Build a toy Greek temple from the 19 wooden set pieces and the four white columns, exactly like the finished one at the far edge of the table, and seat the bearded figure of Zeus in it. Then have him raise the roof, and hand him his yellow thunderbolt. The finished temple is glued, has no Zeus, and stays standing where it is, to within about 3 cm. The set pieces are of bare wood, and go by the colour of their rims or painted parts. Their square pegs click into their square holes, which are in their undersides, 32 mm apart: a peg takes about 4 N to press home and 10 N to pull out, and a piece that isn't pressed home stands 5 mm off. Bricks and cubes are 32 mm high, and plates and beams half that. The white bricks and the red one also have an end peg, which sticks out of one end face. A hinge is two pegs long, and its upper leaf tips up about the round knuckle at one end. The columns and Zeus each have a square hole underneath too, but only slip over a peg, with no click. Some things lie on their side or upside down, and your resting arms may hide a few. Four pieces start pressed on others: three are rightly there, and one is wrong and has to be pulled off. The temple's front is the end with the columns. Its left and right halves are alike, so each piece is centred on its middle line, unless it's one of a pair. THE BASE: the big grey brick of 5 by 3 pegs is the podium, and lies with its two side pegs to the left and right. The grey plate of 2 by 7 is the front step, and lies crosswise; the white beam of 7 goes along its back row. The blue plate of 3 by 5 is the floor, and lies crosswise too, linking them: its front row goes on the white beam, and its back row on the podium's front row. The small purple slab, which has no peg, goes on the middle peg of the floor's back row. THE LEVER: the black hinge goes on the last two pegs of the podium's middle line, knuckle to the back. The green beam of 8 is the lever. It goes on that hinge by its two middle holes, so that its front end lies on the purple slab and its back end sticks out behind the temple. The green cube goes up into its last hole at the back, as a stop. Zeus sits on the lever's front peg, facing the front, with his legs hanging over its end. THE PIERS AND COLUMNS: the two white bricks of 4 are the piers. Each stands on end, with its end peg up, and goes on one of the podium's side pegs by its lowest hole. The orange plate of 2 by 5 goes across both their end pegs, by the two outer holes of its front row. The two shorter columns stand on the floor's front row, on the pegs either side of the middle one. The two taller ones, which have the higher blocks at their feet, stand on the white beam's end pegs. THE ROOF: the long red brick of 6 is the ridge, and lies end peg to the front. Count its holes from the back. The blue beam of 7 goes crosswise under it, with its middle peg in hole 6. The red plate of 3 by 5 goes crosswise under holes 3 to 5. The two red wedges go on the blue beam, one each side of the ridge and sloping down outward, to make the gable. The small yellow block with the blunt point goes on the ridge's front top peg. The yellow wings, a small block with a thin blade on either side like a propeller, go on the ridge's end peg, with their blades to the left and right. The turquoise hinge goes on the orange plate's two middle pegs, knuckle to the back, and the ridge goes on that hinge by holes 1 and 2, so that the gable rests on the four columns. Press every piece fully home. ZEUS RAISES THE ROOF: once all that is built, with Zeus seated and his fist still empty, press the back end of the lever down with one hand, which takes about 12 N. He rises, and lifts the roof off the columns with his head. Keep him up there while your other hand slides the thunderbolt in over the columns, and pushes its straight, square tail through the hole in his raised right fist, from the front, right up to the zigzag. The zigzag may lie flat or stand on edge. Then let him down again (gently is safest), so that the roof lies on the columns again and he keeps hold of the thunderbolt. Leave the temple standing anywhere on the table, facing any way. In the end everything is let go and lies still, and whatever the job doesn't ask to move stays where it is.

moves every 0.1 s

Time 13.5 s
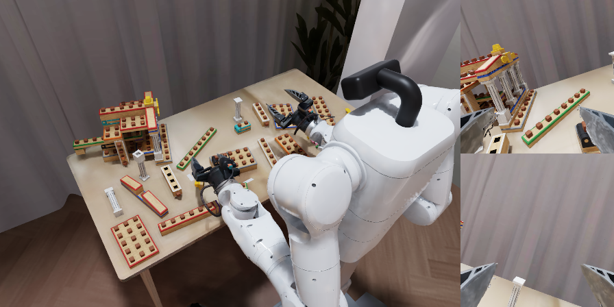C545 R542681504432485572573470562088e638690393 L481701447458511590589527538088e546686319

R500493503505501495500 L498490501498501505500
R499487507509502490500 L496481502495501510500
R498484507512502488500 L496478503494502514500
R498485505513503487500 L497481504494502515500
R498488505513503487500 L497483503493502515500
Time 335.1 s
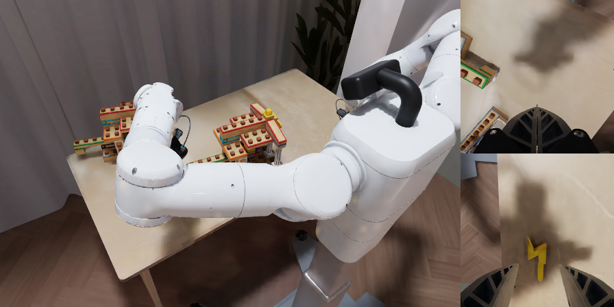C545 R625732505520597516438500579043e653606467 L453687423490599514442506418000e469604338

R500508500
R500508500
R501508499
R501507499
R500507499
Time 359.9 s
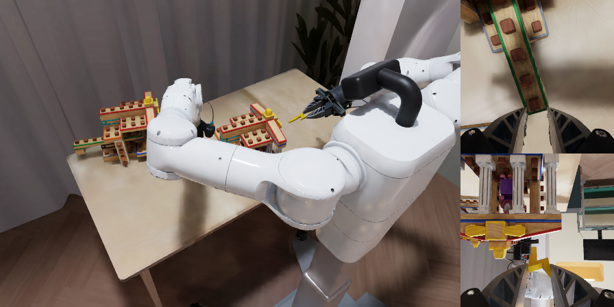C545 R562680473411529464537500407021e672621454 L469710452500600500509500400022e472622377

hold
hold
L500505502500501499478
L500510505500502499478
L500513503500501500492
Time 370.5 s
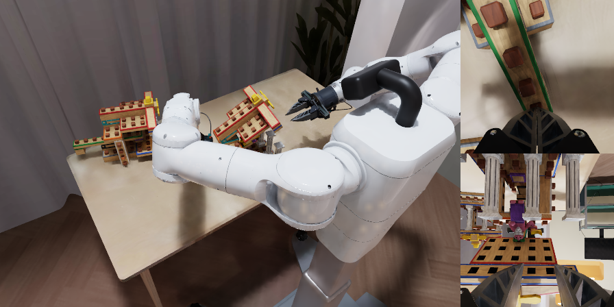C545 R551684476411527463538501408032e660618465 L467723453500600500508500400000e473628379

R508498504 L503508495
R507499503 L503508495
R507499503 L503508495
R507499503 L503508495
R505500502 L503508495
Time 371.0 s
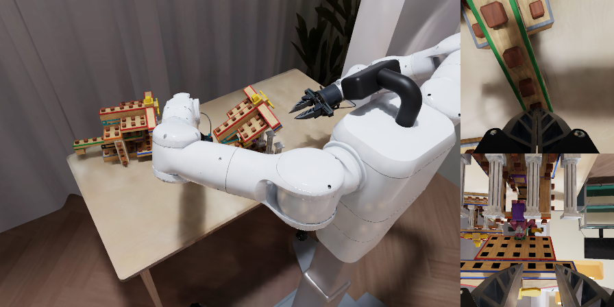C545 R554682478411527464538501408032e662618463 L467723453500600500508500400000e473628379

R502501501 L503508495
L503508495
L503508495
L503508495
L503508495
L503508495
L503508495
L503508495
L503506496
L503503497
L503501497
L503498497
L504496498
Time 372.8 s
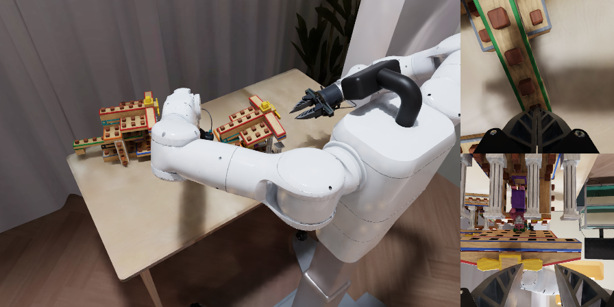C545 R555683478411527464538501408032e662619463 L468719453500600500507500400000e473626379

L503496499
L503497499
L502497499
L502496500
L502497501500500500500
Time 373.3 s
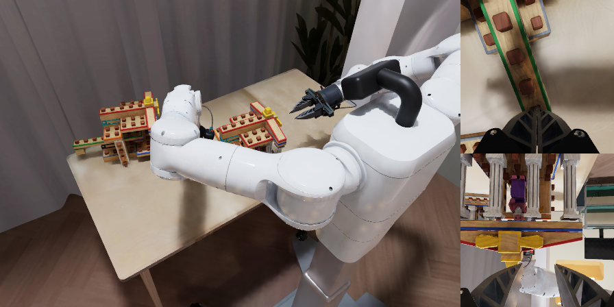C545 R555683478411527464538501408032e662619463 L469716453501600499507499400000e473624379

L501497501
L500495501
L500492500
L500485501
L500481501
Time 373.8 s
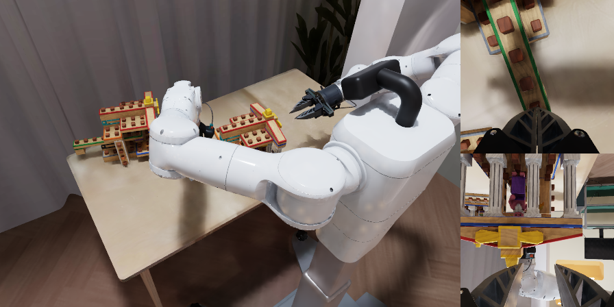C545 R555683478411527464538501408032e662619463 L469712453500600499507499400000e472623378

L500487501e499489498
L501496500e500493499
hold
hold
hold
hold
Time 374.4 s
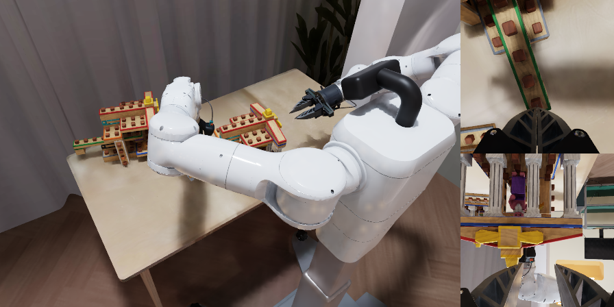C545 R555683478411527464538501408032e663619463 L469710453500600499507499400000e472620378

R510500489500500500540 L496489499501500500540
R520500479500500500540 L492478497501500500540
R514499485499501501540 L493481498500500500540
R510497487499500501523 L496484499500500500540
R513498485500500500511 L496484498500500500540
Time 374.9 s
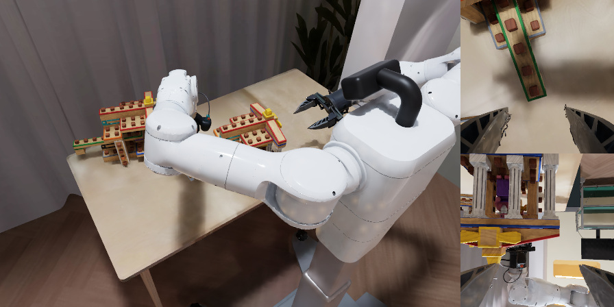C545 R561683471411527463539502408085e670621456 L467703452500600499507499400060e472617376

R513499485 L494482499501500500528
R508498490 L497488499500500499512e501488499
R503498495 L497490499e502487500
L494491499
L495491499
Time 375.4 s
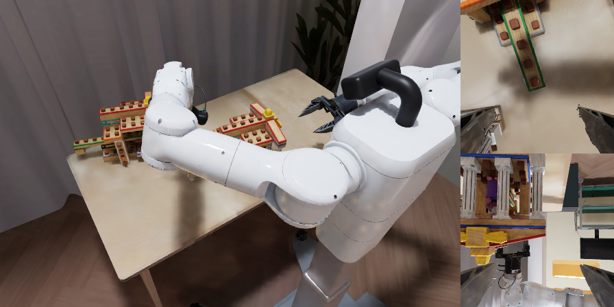C545 R565683467411527463538501408087e675624450 L465696452501600500508500400087e472612375

L497492498
L497493498
L498493499
L498492499e502488500
L498494500e503487500
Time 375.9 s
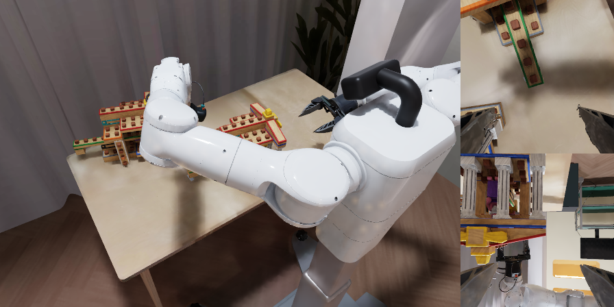C545 R565683467411527463538501408087e675624450 L464693451502600500508500400087e472609375

L497497499
hold
hold
hold
hold
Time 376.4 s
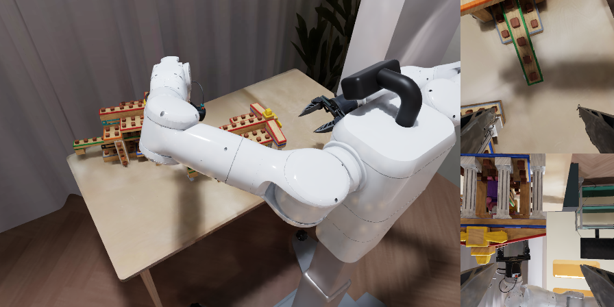C545 R565683467411527464538501408087e675624450 L463692451501600500508500400087e472608375

hold
hold
hold
hold
hold
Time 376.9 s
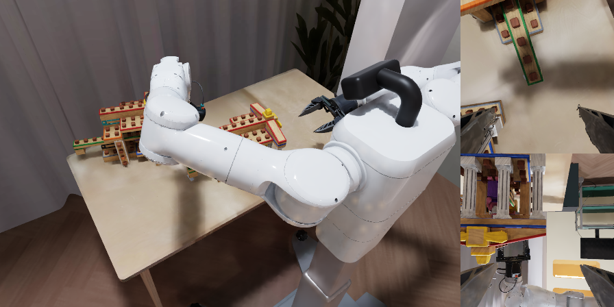C545 R565683467411527464538501408087e675624450 L463692451501600500508500400087e472608375

hold
hold
hold
hold
hold
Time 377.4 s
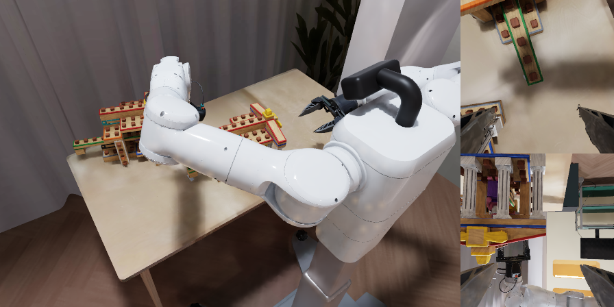C545 R565683467411527464538501408087e675624450 L463692451501600500508500400087e472608375

done
